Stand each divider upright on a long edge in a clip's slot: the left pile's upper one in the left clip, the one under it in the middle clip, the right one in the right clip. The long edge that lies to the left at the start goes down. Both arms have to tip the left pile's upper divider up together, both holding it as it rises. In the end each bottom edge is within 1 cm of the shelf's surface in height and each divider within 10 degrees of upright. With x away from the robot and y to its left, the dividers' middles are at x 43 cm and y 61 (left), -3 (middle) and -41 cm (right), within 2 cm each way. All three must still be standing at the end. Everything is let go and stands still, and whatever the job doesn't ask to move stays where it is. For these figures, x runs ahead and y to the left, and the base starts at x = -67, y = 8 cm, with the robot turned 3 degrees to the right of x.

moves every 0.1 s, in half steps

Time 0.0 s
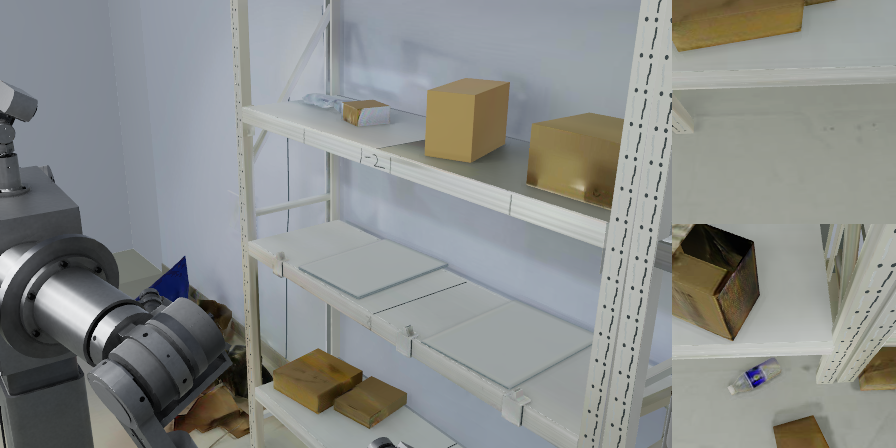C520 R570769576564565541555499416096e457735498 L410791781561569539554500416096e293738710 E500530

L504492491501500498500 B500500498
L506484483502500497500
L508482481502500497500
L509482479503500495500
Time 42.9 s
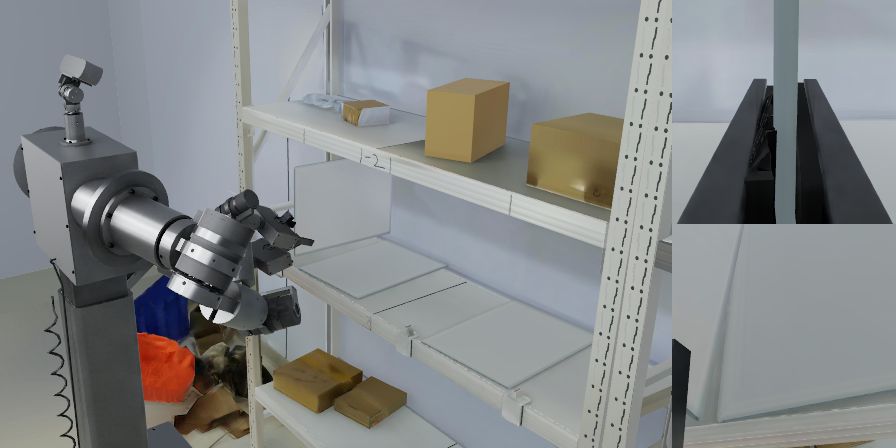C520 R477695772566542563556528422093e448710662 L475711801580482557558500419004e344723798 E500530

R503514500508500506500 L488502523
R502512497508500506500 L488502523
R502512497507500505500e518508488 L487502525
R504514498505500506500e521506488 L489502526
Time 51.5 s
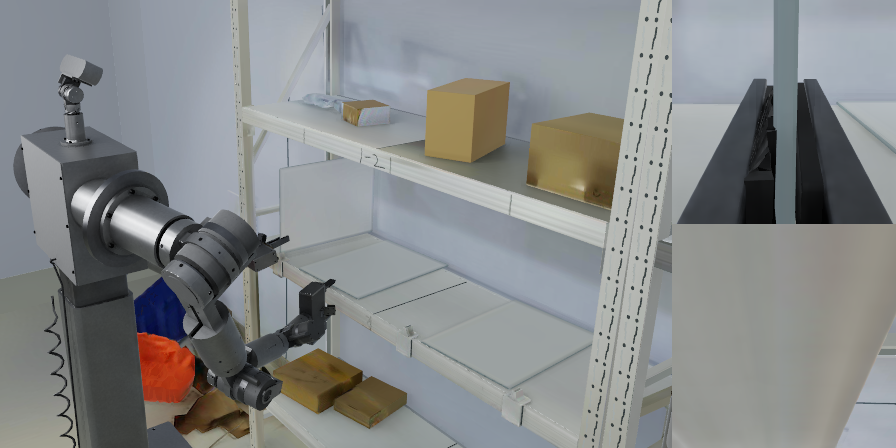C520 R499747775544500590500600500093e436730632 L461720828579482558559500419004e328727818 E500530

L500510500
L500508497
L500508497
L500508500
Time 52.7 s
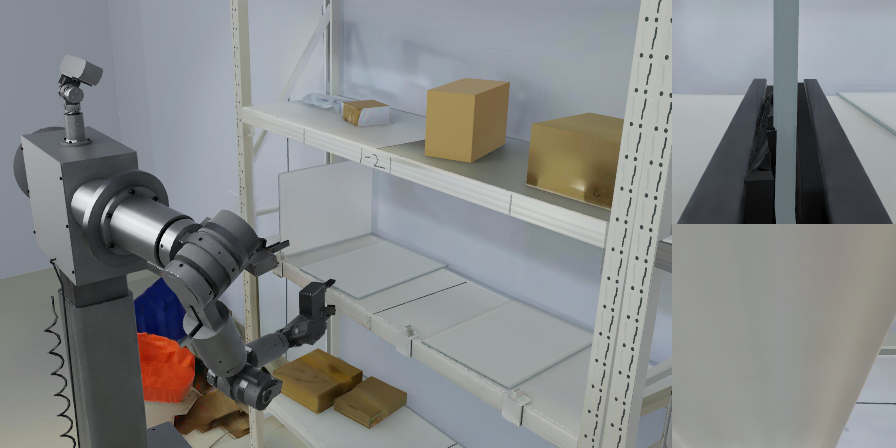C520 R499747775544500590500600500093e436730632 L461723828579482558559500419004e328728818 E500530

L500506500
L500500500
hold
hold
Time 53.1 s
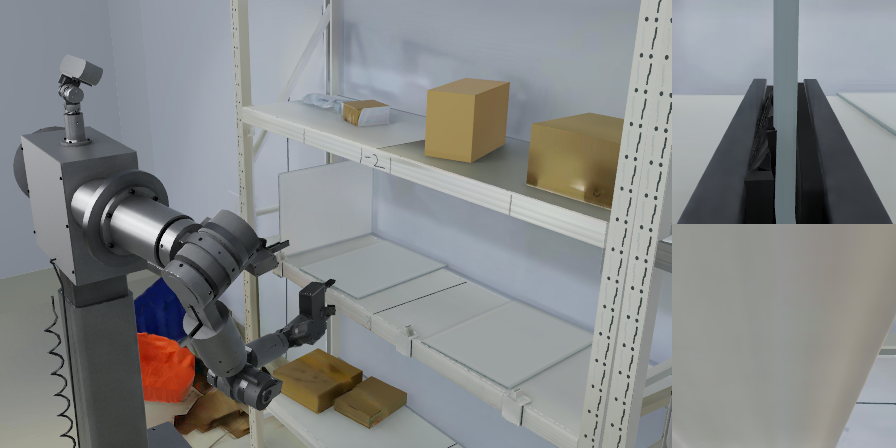C520 R499747775544500590500600500093e436730632 L461723828579482558559500419004e328728818 E500530

hold
R500502500
R500504500
hold
R500504500
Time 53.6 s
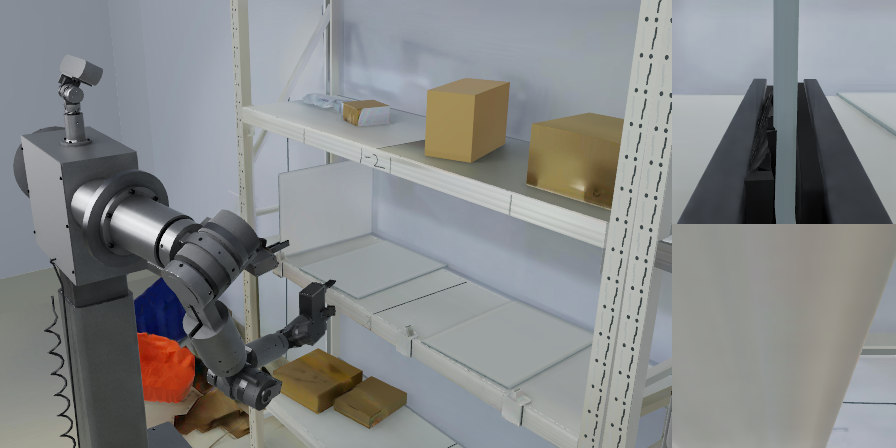C520 R499747775544500590500600500093e436730632 L461723828579482558559500419004e328728818 E500530

R500504500
R500504500
R500504500
R500500500
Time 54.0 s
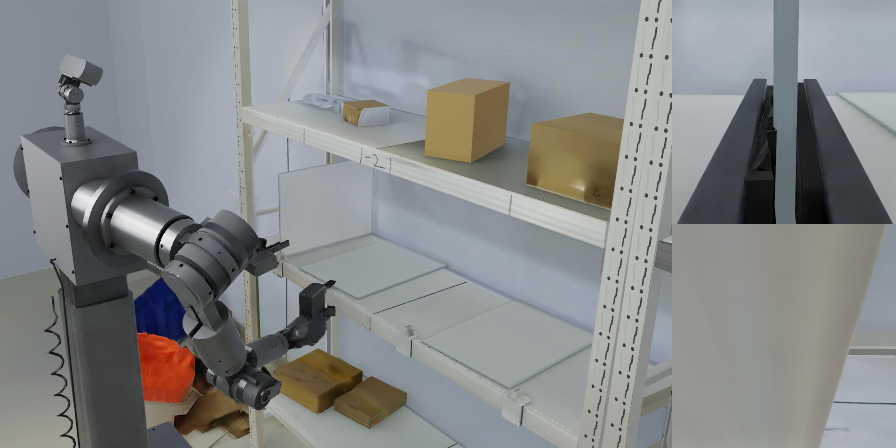C520 R499748775544499590500600500093e436730633 L461723828579482558559500419004e328728818 E500530

hold
hold
hold
R500502500 L500502500500500500539
R500504500 L500502500500500500539
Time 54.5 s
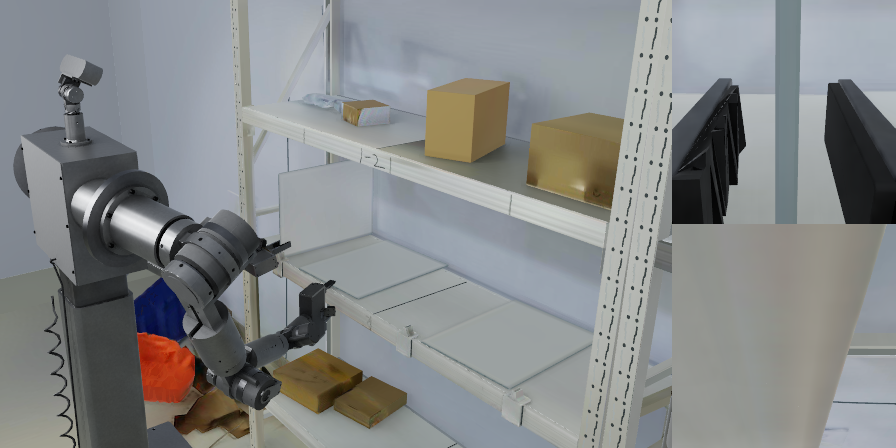C520 R499748775544499590500600501094e436730633 L461724828579482558559500419034e328728818 E500530

R495502497 L492494494500500500540
R490502493 L484488488500500500540
R489502492 L480486486500500500536
R489502492 L480486486500500500517
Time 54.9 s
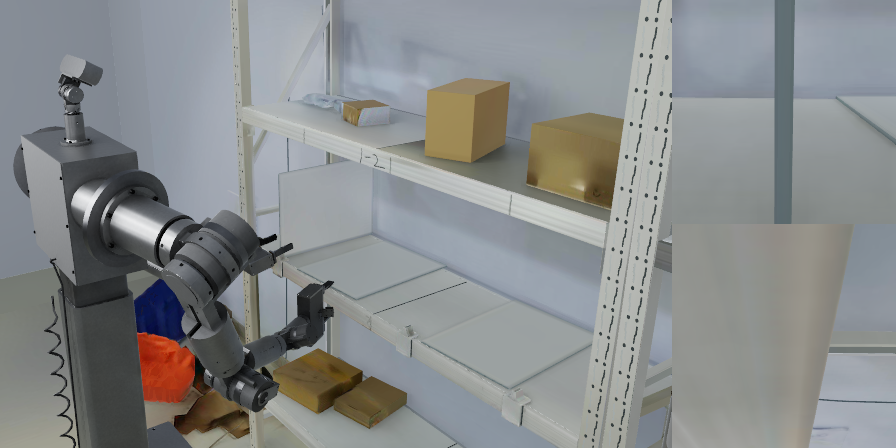C520 R497748774544499590500600501094e434730631 L458721826579482558559500419094e325729817 E500530

R492502494 L489492492
R492500494 L489492492
R490500493 L483488490
R489502492 L481486489
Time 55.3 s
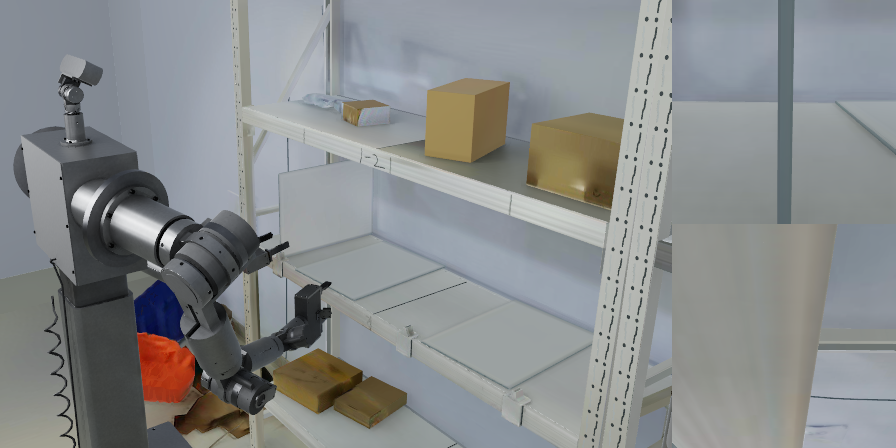C520 R495748772544499590500600501094e433731630 L454719823579482558559500419096e323729817 E500530

R487502493 L480486486
R491502496 L489492492
R492502494 L489492492
R490500493 L484486488
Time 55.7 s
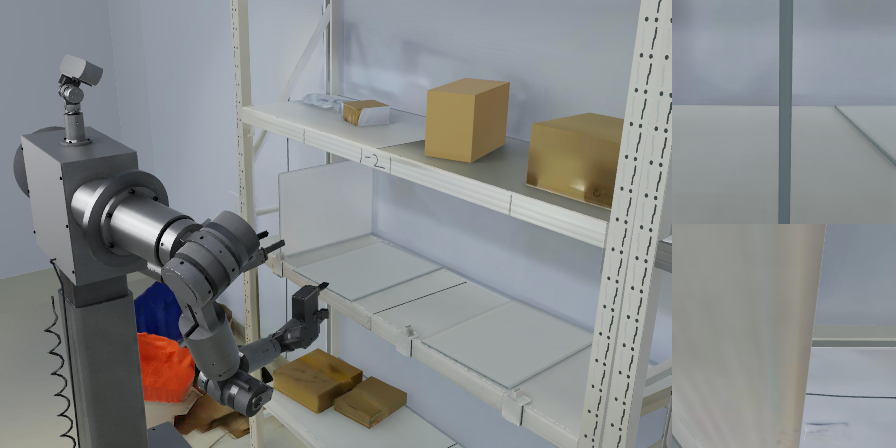C520 R494748771544499590500600501094e431731628 L451716821579482558559500419096e321730817 E500530

R489502492 L482486487
R489502492 L482488487
R492502494 L489492492
R493500495 L490492493
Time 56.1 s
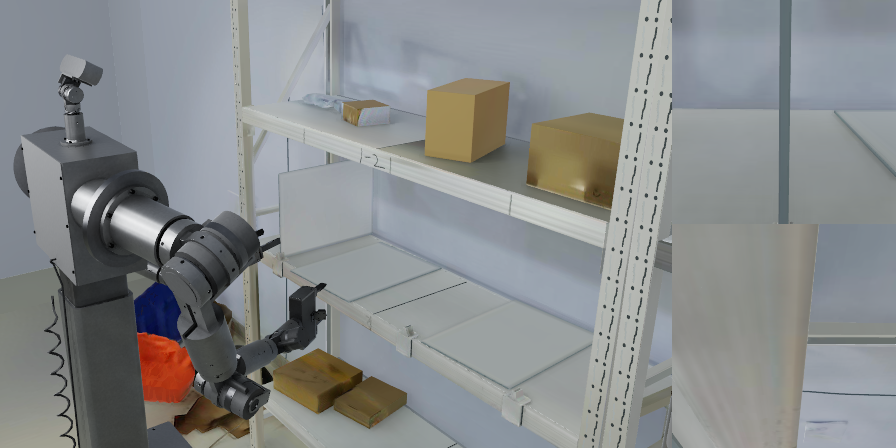C520 R492748770544499590500600501094e429732627 L448714819579482558559500419096e319731816 E500530

R492500494 L487490491
R492502494 L489492492
R492502497 L490492493
R492502497 L490492493
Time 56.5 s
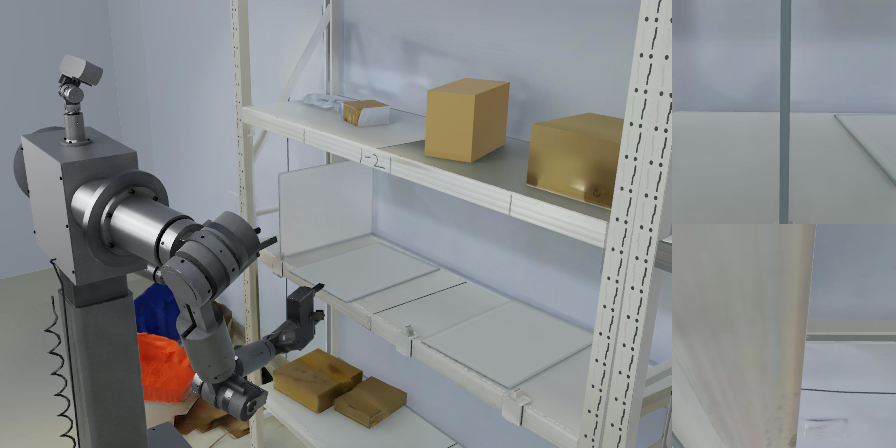C520 R490748769544499590500600501094e428732626 L446712817579482558559500419096e317732815 E500530

R495502497 L490494493
R495500497 L492494494
R495500497 L493494495
R493502495 L497496498
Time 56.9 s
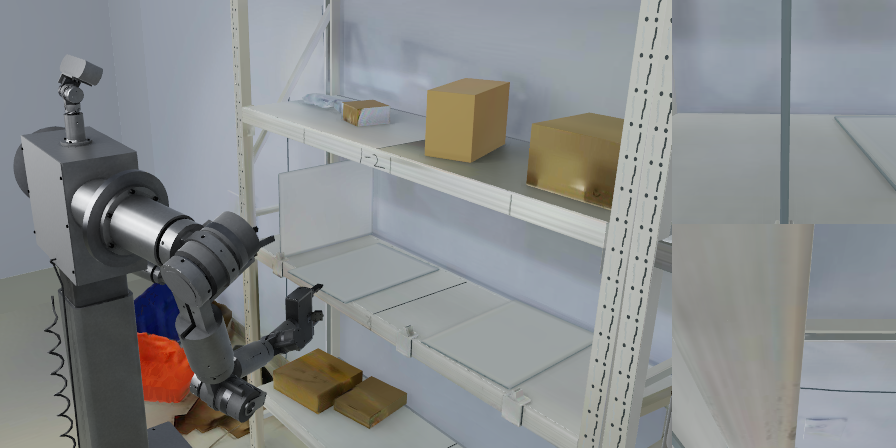C520 R489748768544499590500600501094e427732625 L444711816579482558559500419096e316732815 E500530

R493500495
R493500495
R493500495
R493502495
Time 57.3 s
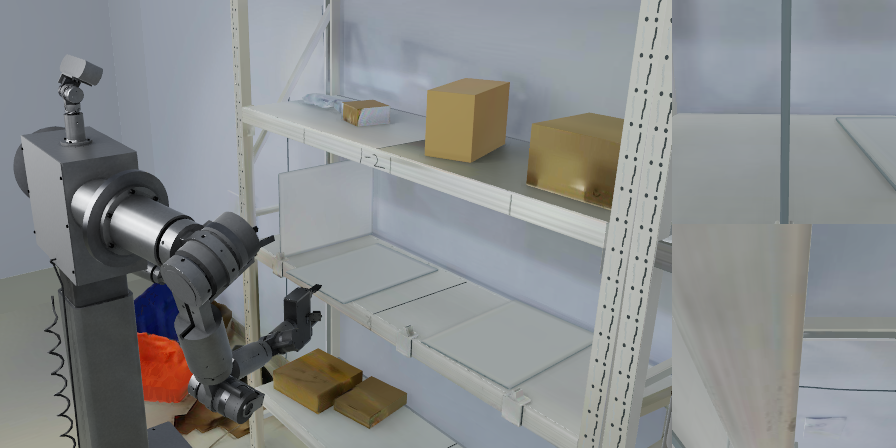C520 R488748767544499590500600501094e426733624 L444711816579482558559500419096e316732815 E500530

R493502495
R495500497
R497500498
R496500499
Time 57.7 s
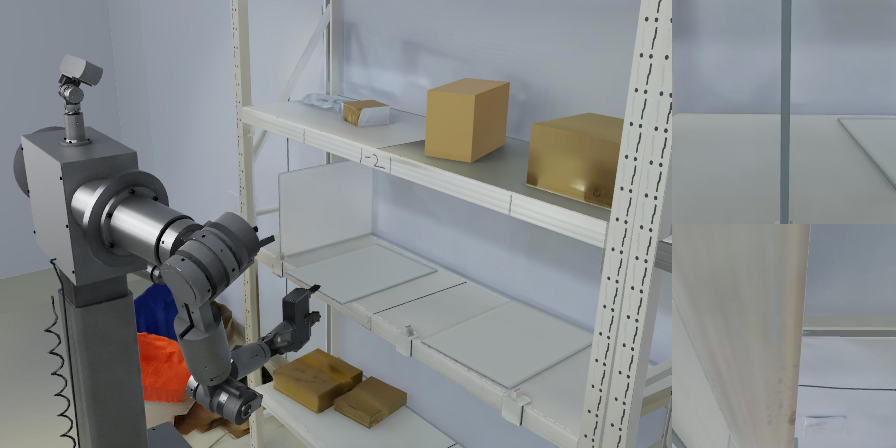C520 R487748766544499590500600501094e425733623 L444711816579482558559500419096e316732815 E500530

R496500499
R497500498
R495500497
R497500498
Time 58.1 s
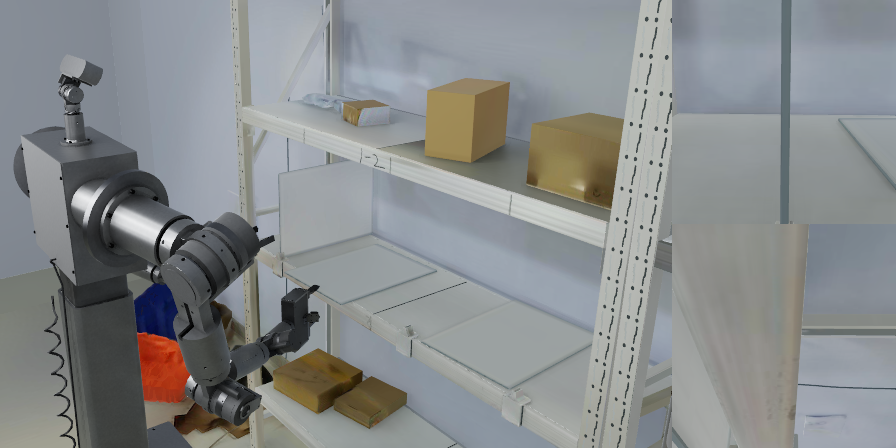C520 R486748766544499590500600500094e425733623 L444711816579482558559500419096e316732815 E500530

hold
R500496500
R500494500
R500494500
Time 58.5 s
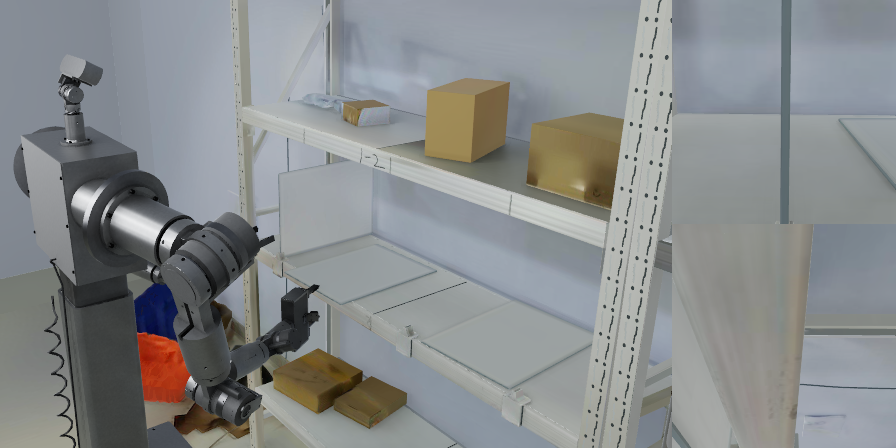C520 R486747766544500590500600500094e425733622 L444711816579482558559500419096e316732815 E500530

R500494500
hold
hold
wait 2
R509478494
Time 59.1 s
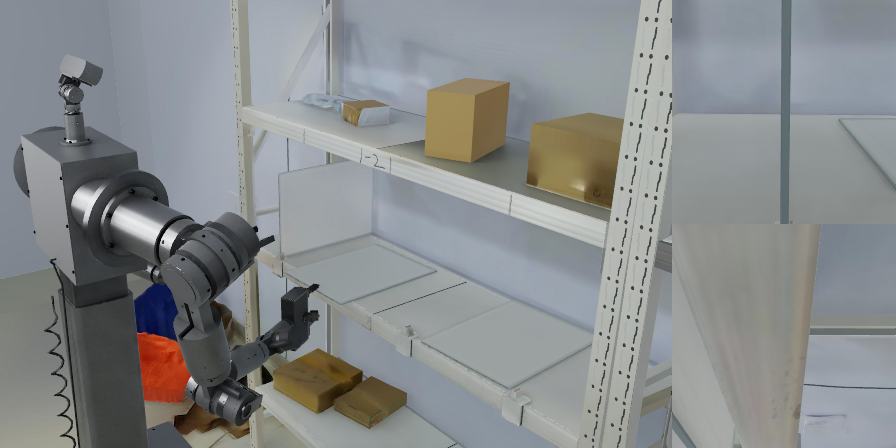C520 R487746766544500590500600500094e427733621 L444711816579482558559500419096e316732815 E500530

R521458488
R524452487500498500492
R524452487500498500492
R513472492500500497460
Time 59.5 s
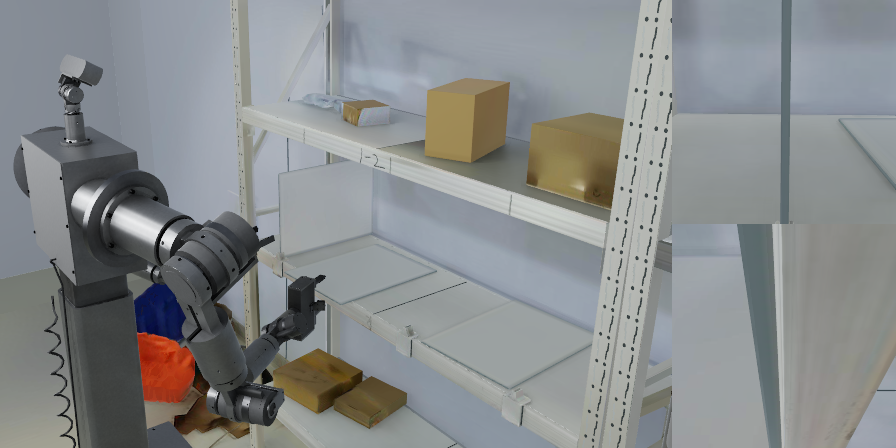C520 R491737763544500590499600500087e438736616 L444711816579482558559500419096e316732815 E500530

R504492498500500497460
R500500500500500500460
R500500500500500500460
R500500500500500500468
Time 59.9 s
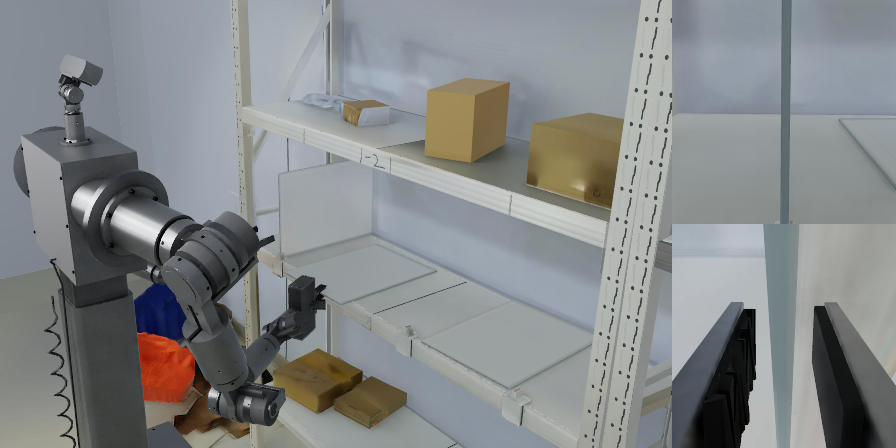C520 R492737763544500590500600500011e439736615 L444711816579482558559500419096e316732815 E500530

R500500500500500500482
hold
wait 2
R509492491497500498496
R517484483495500497496
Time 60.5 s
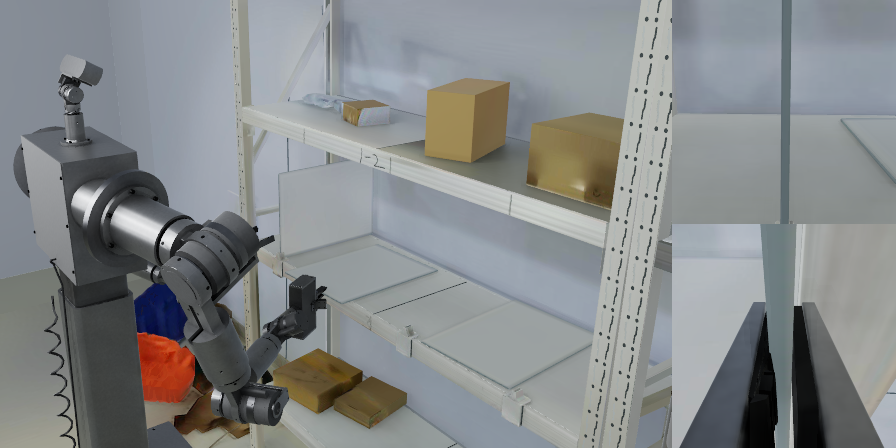C520 R492736762544501590500600499004e440736614 L444711816579482558559500419096e316732815 E500530

R536468464490500490496
R549454449483500486496
R557446440480500483496
R560444437481500482496
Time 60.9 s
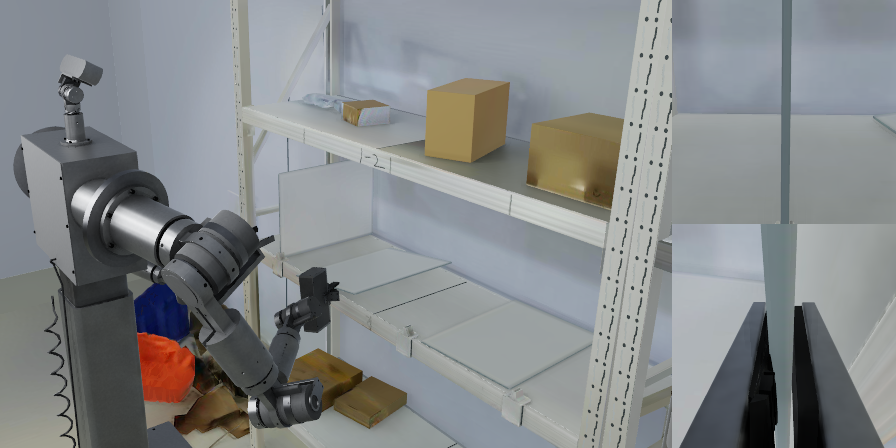C520 R503726750545509589510598485004e465735603 L444711816579482558559500419096e316732815 E500530

R563444437480500480496e598472452
R563444437477500481496
R564444438477500481496
R563442437475500480496
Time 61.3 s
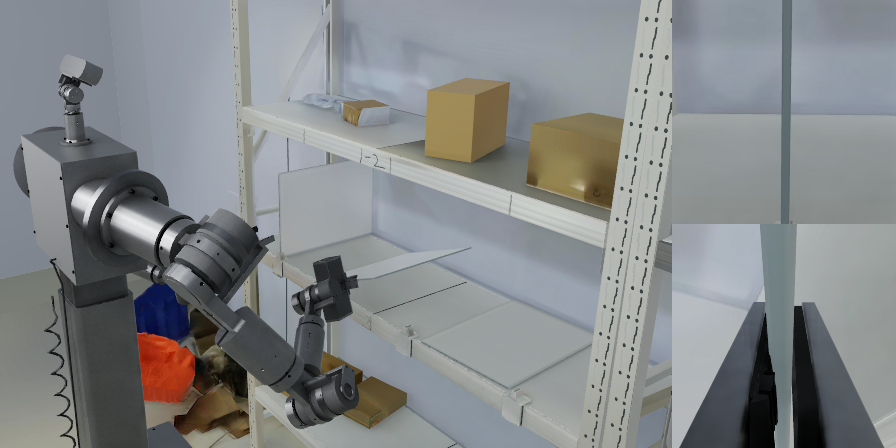C520 R516715736547519586523592468004e486727594 L444711816579482558559500419096e316732815 E500530

R561442438475500477496
R564440438475500477496e560460474
R563444439474500479496e547464482
R560446440474502479496
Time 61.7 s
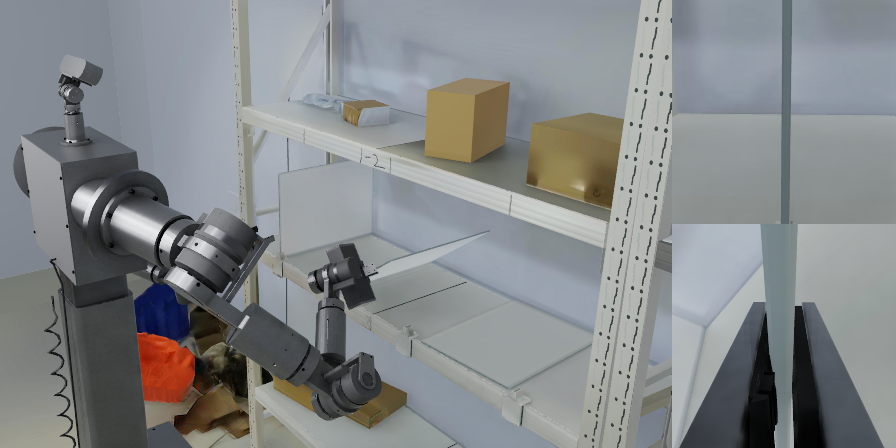C520 R528705724550528582536580452004e499719589 L444711816579482558559500419096e316732815 E500530

R557446445475502477496
R553448447474500479496
R549452449474500479496
R548452453474502479496e526472504
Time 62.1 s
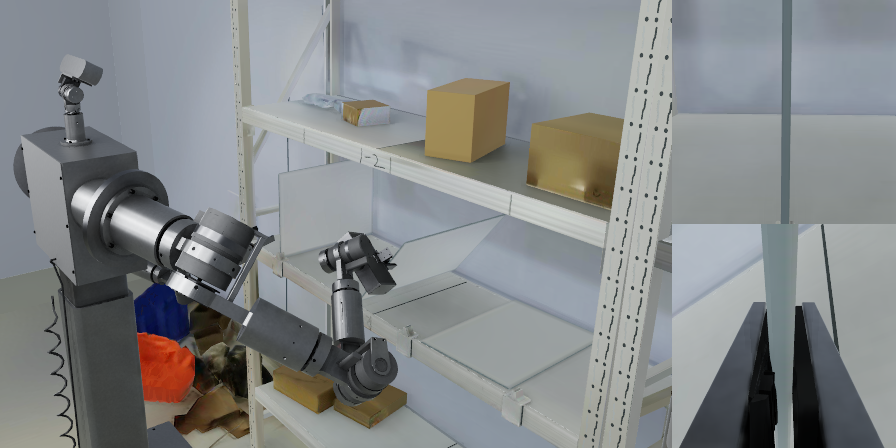C520 R541693711556537574548558434004e511707587 L444711816579482558559500419096e316732815 E500530

R543458457474502479496e521478512
R537460462475500480496
R534464466474500479496
R532468469474500479496
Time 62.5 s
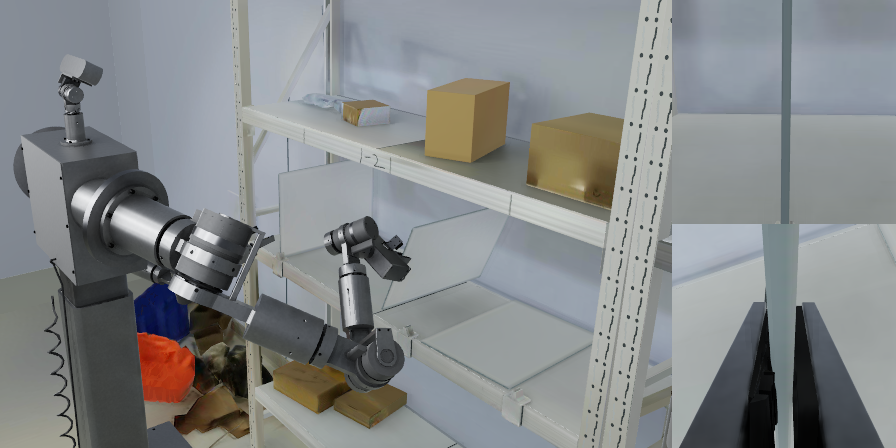C520 R549686702563542565556534424004e516702590 L444711816579482558559500419096e316732815 E500530

R526474474474500479496e507490527
R524476477474502479496e500498537
R515482486476500483496
R513484489476500483496
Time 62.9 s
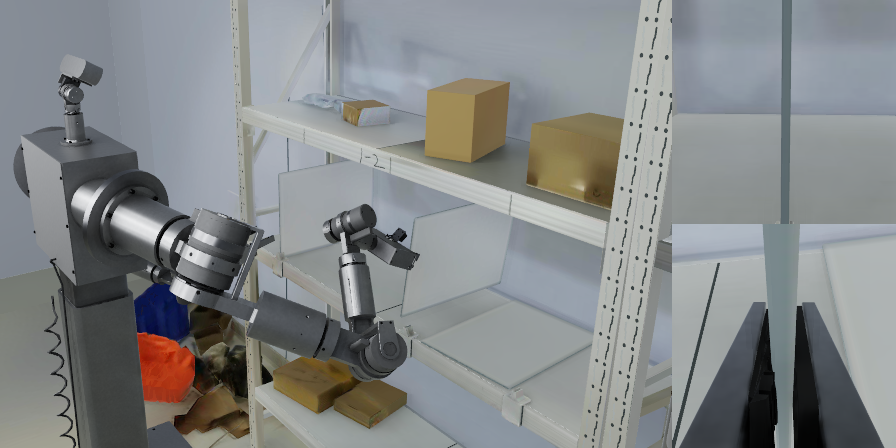C520 R553682698569544557558512420004e518699595 L444711816579482558559500419096e316732815 E500530

R509490491482500487496e493506527
R504492498491500491496e483518524
hold
hold
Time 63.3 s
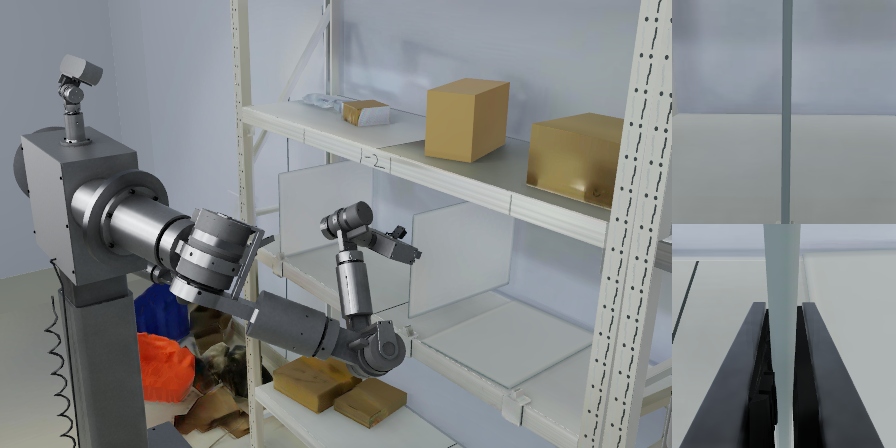C520 R554681697573544553559501419004e517701599 L444711816579482558559500419096e316732815 E500530

hold
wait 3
R498504499497500500496
R500508497
R500512500
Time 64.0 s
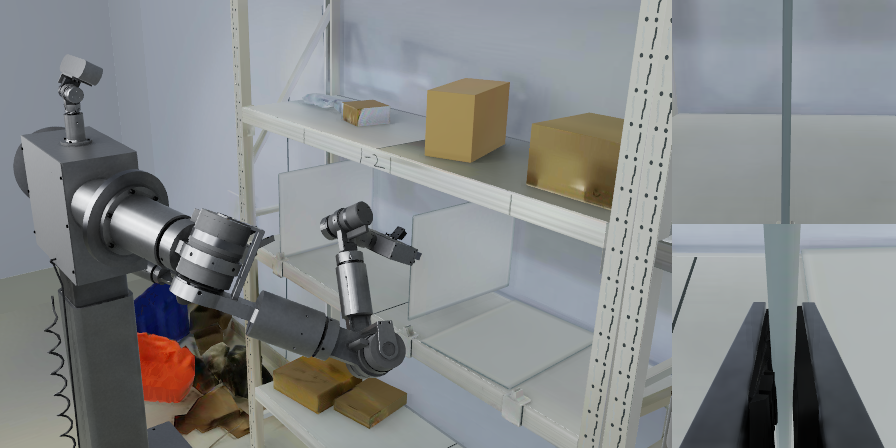C520 R554682697572545552559500419004e516701599 L444711816579482558559500419096e316732815 E500530

R500518500e480526498
R500514500e477526501
R497518500
R500516500
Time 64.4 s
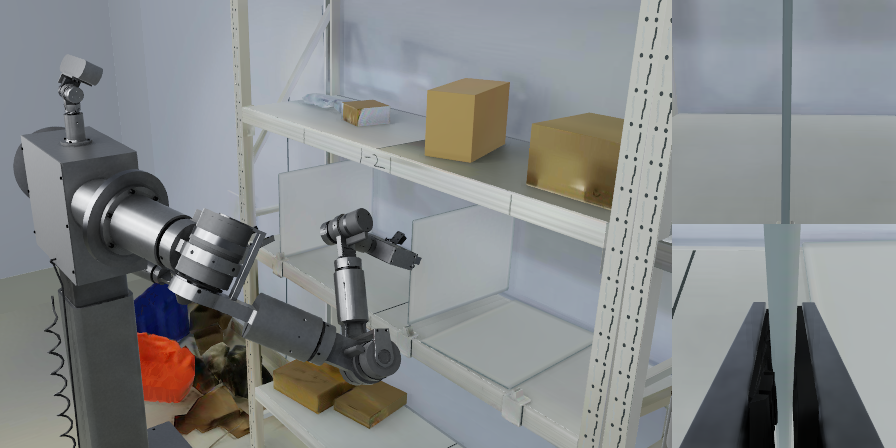C520 R554685697572545552559500419004e513705599 L444711816579482558559500419096e316732815 E500530

R500514500
R500512500
R500512500e486516495
R500512500e485516497
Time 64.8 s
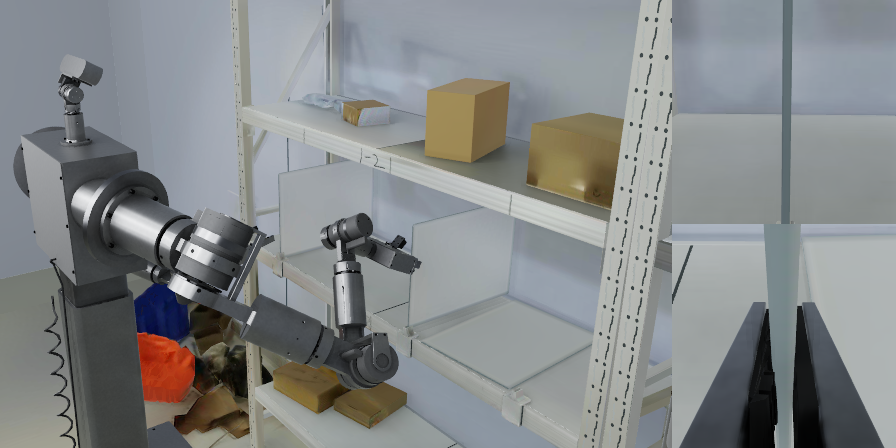C520 R554688697573545552559500419004e512707598 L444711816579482558559500419096e316732815 E500530

R498512499
R498510499
R500508500
R500508500
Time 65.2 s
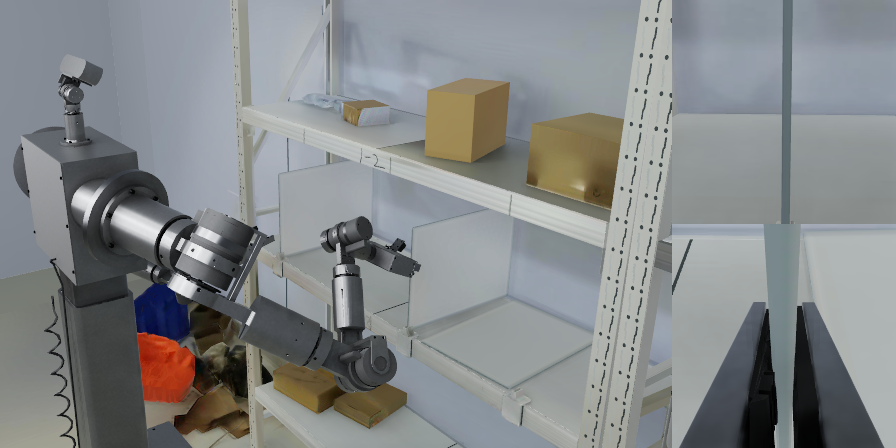C520 R554690697572545552559500419004e511708597 L444711816579482558559500419096e316732815 E500530

R500508500
R500506500
R500506500
R500504500e488512499
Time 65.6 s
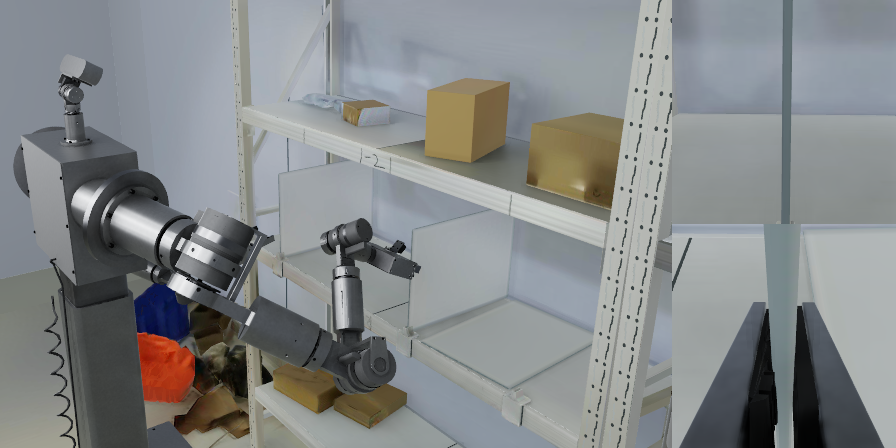C520 R554691697573545552559500419004e510708596 L444711816579482558559500419096e316732815 E500530

R501504498e487512501
R500506500
R500506500
R498506499
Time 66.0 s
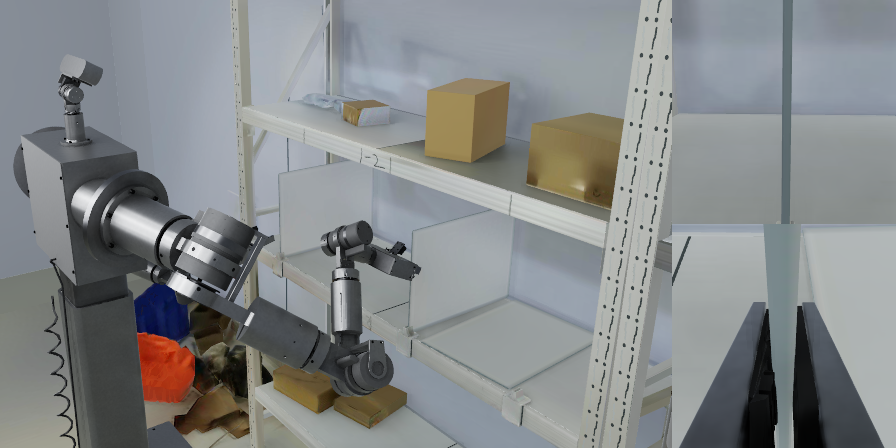C520 R554692697573544552559500419004e509710596 L444711816579482558559500419096e316732815 E500530

R498506499
R500500500
hold
hold
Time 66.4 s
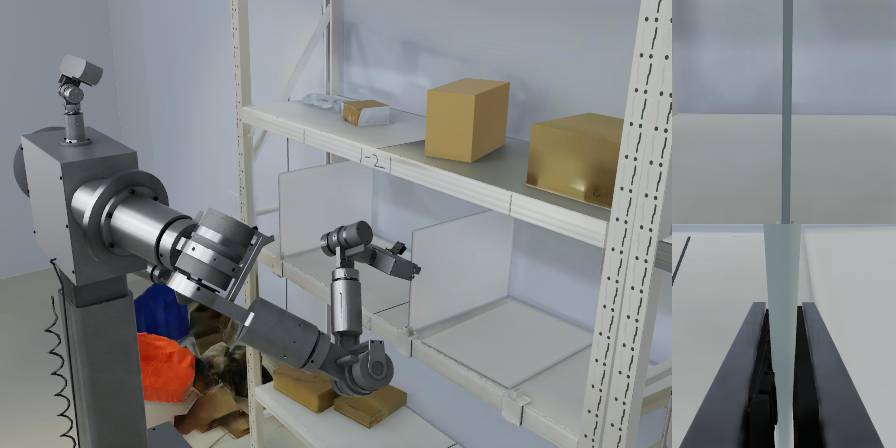C520 R554692697573545552559500419004e509710596 L444711816579482558559500419096e316732815 E500530

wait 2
R500502500500500500535
R500502500500500500535
R500502500500500500514
hold
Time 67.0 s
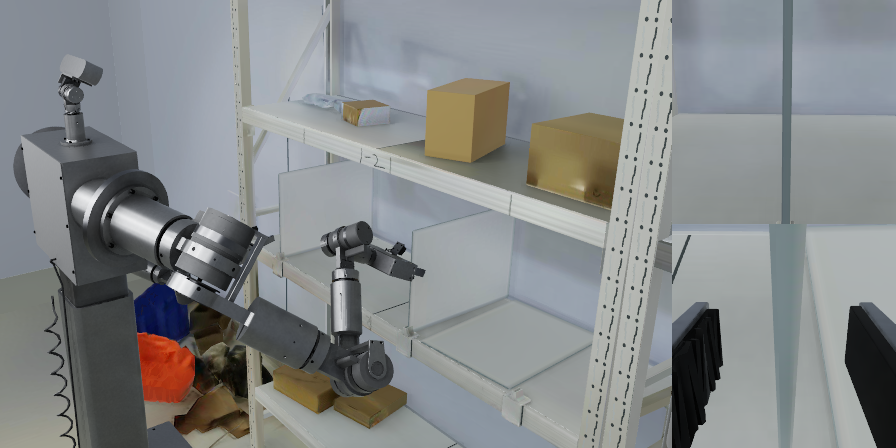C520 R554692697573545552559500419038e508710596 L444711816579482558559500419096e316732815 E500530

hold
hold
R496510495500500500529
R491520491500500500529
R493518493500500500506
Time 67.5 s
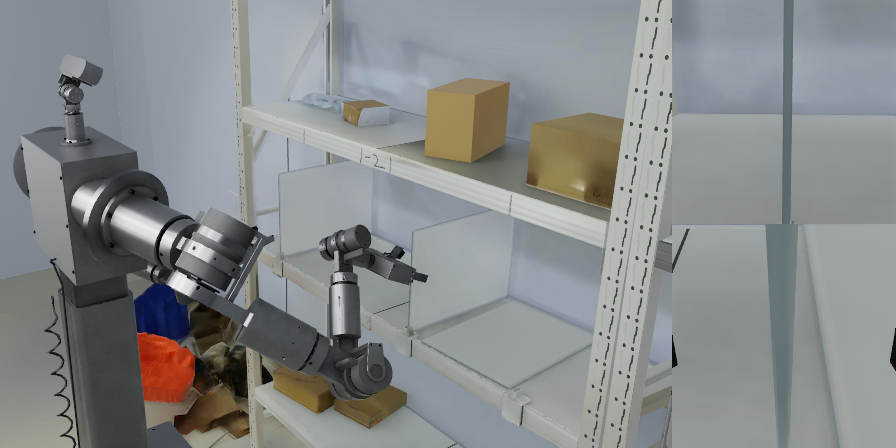C520 R553695696573545552559500419067e507711593 L444711816579482558559500419096e316732815 E500530

R493520493500500500513
R493524490500500500513
R491524489
R491524489e480518483
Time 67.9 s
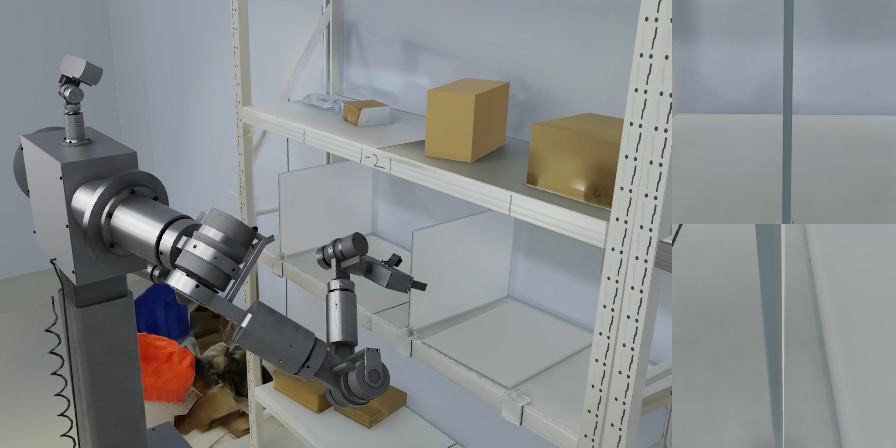C520 R552699694573544552559500419080e505713589 L444711816579482558559500419096e316732815 E500530

R491524489e477520484
R490526490
R491522491
R493522490500500500513
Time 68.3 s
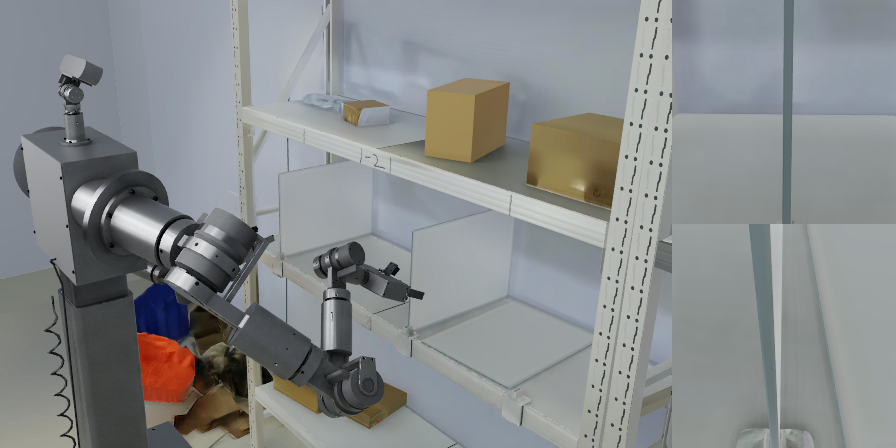C520 R550704692573545552559500419080e502716586 L444711816579482558559500419096e316732815 E500530

R494524488502500501513
R494524488
R494524488e477516481
R493524490502500501500e472516480
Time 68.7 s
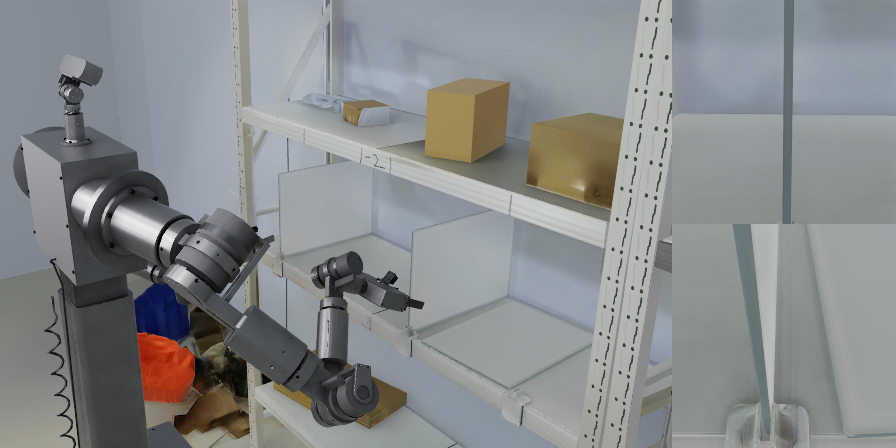C520 R548709689572544553559501419092e498718580 L444711816579482558559500419096e316732815 E500530

R491528489
R493522490
R499518487506502505500
R503520485513502507500
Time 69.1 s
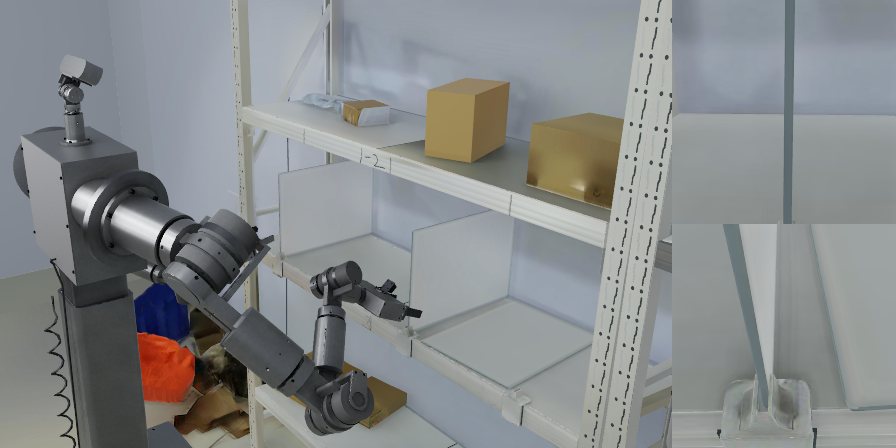C520 R547713687572544554558505419092e496719576 L444711816579482558559500419096e316732815 E500530

R504522481513502507500
R503522482511502505500e473508466
R507518483513502507500e471508465
R510518480517504510500
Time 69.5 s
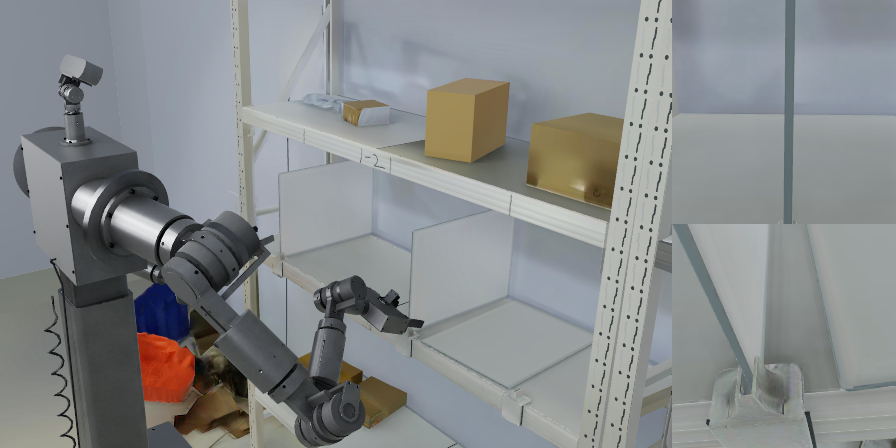C520 R548717684570542558557516419092e491720567 L444711816579482558559500419096e316732815 E500530

R514518478519504511500
R508514486511502508500
R508512486510502507500
R510512483519502508500
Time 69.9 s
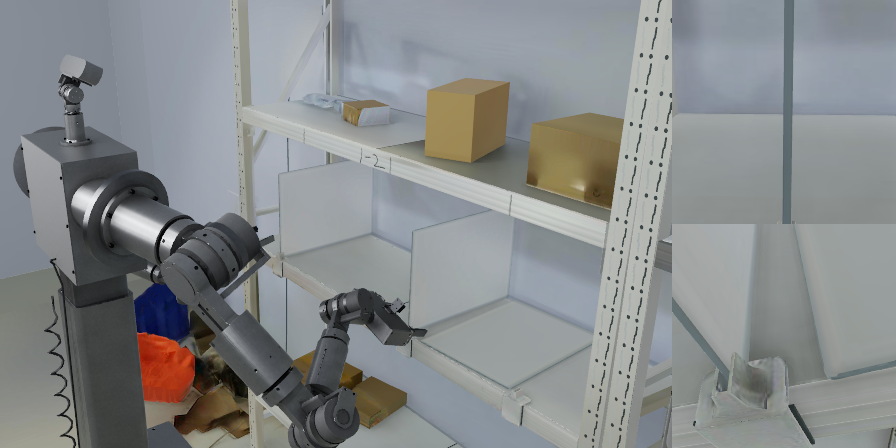C520 R551720681569539561554529421092e488719559 L444711816579482558559500419096e316732815 E500530

R512518479520504510500e467502464
R509514484510504507500e473506483
R506514485511502508500
R510514483517502510500
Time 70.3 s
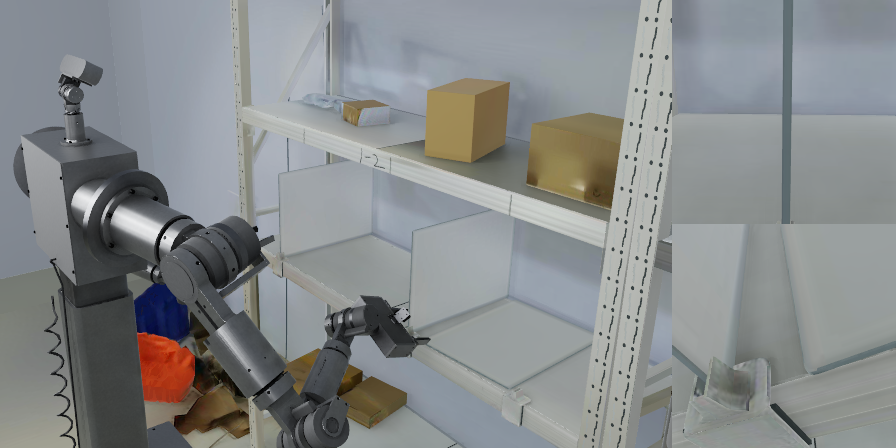C520 R553723676568535565549544425092e483718551 L444711816579482558559500419096e316732815 E500530

R511520478517504510500
R508512486513502507500
R508514486510502507500
R512512484516504509500e472504485
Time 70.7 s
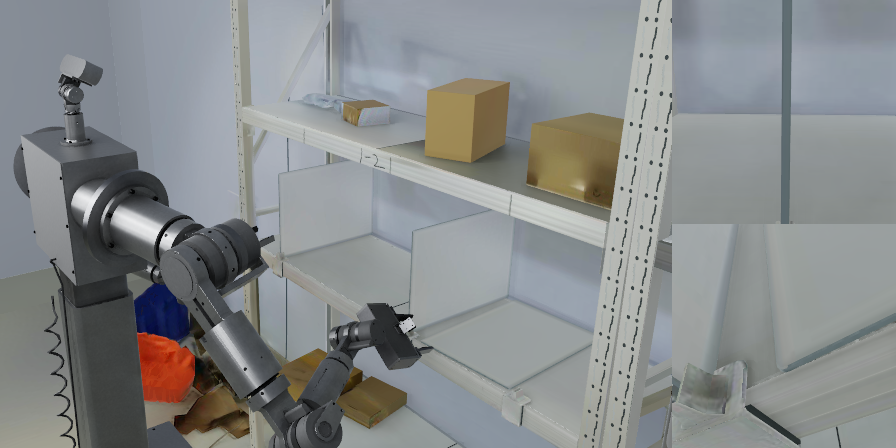C520 R555726673567532567544555429092e479717546 L444711816579482558559500419096e316732815 E500530

R511516481519504511500e468504482
R508512486513502507500
R508512486513502507500
R510514483517502510500
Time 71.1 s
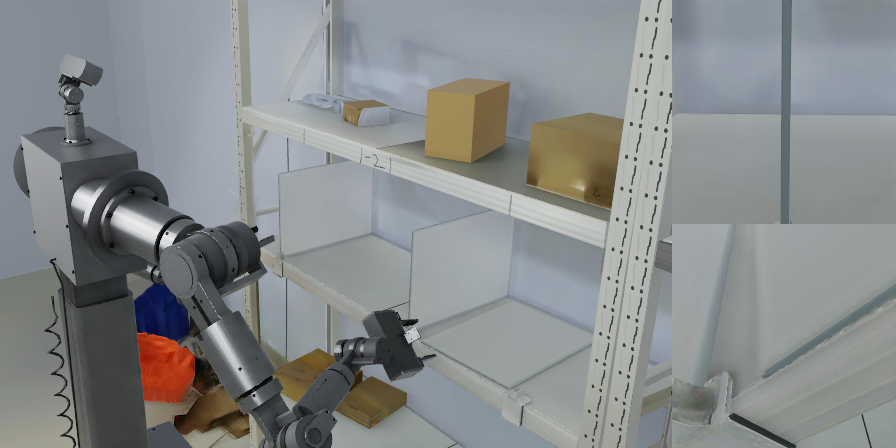C520 R557729670566527570539566436092e474717543 L444711816579482558559500419096e316732815 E500530

R512518479517504510500
R508512486513502507500
R507512487511502508500
R512514484517504510500
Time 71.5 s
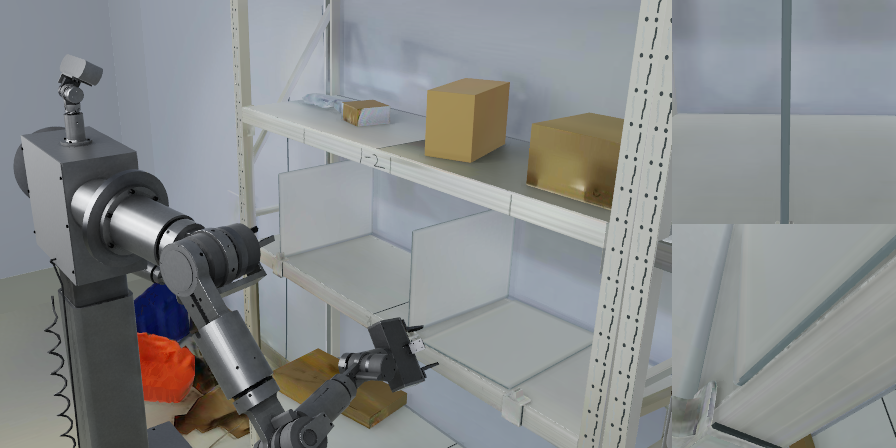C520 R560731666566523571533576444092e472716540 L444711816579482558559500419096e316732815 E500530

R511516481520504510500
R508512486511502505500
R508512486510502507500
R510514483517502510500
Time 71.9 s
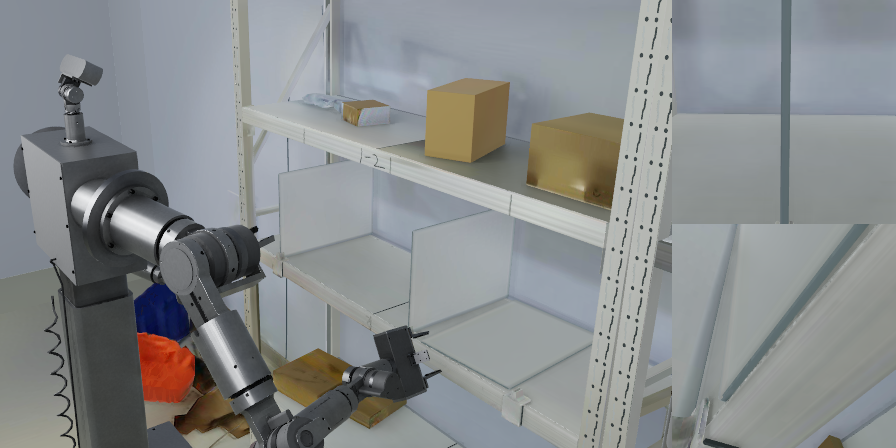C520 R562734663566519572527584453092e470715537 L444711816579482558559500419096e316732815 E500530

R511516481519502511500
R509512487513502507500
R509512487511502505500
R510514483517502510500
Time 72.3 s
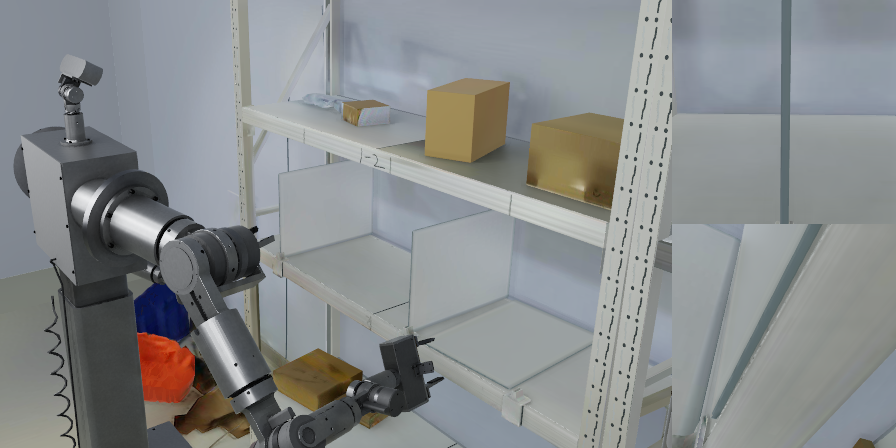C520 R564737660566514573521591464092e471714535 L444711816579482558559500419096e316732815 E500530

R511516481519504511500
R507512487510502507500
R507512487511502505500
R512512484519504508500
